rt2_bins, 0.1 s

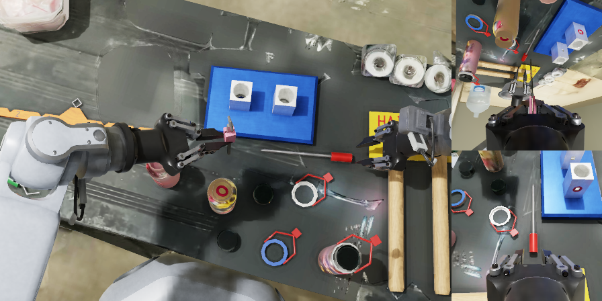R 461 -222 63, -7 43 -90, 99 16 -1, 32. L 370 31 277, 41 -74 -53, 87 50 -3, 11. Camera 165 -23 1134, 21 6 -98, 26 -97 0

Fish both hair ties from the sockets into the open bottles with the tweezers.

0 128 128 128 128 128 128 165 139 129 125 128 128 128 255
